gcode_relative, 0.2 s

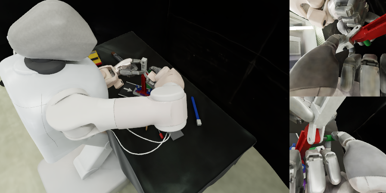R 470 3 189, 4 100 -4, 8 4 100, 11, tips -41 -87 195, -39 -104 194, -22 -78 97, -3 -80 91, 16 -85 80. L 421 -2 222, 51 -86 -4, 86 51 -4, 19, tips -41 83 194, -41 112 195, -25 78 97, -3 80 93, 15 86 83. Camera -18 -594 950, 36 49 -79, 80 -61 -1

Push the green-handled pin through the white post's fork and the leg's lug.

T1 G91 G1 X-2.4 Y-1.3 Z0.0 A0.0 B0.0 C0.0 S0.0
T2 G91 G1 X0.0 Y0.0 Z0.0 A0.0 B0.0 C0.0 S2.4
